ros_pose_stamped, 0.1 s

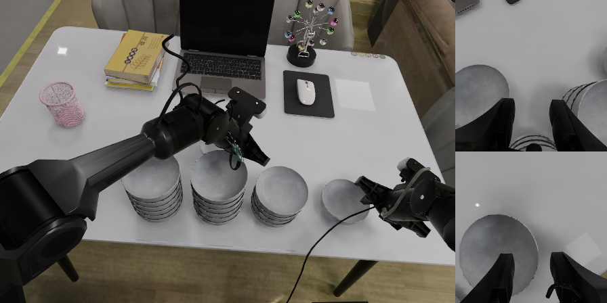R 268 -366 92, 37 -8 -93, -61 -78 -17, 34. L 373 -68 152, 38 -42 -83, -67 -74 7, 33. Camera -9 1 691, 56 -5 -83, 2 -100 7
right_pose: {position: {x: 0.2677, y: -0.3655, z: 0.0917}, orientation: {x: -0.923, y: 0.334, z: -0.189, w: 0.026}}
right_gripper: {position: 0.0337}
left_pose: {position: {x: 0.3727, y: -0.0681, z: 0.1521}, orientation: {x: 0.894, y: -0.337, z: 0.262, w: 0.136}}
left_gripper: {position: 0.0334}

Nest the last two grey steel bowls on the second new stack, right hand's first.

right_pose: {position: {x: 0.2677, y: -0.3655, z: 0.0917}, orientation: {x: -0.923, y: 0.335, z: -0.189, w: 0.026}}
right_gripper: {position: 0.0336}
left_pose: {position: {x: 0.4305, y: -0.0108, z: 0.1209}, orientation: {x: 0.937, y: -0.204, z: 0.244, w: 0.146}}
left_gripper: {position: 0.0342}
